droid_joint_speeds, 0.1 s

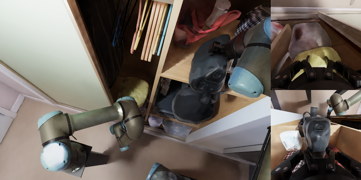R joints 77 -98 92 -105 -81 -9, 541 -244 1430, 37 8 -92, 1 100 9, 64. L joints 39 26 81 -220 -50 -37, 512 151 471, 68 18 -71, 0 97 25, 62. Camera 82 -30 2010, 36 11 -93, 28 -96 0

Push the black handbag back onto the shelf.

[0.03, 0.13, -0.05, -0.15, 0.00, 0.03, 0.39, 0.00, 0.00, 0.00, 0.00, 0.00, 0.00, 0.30]
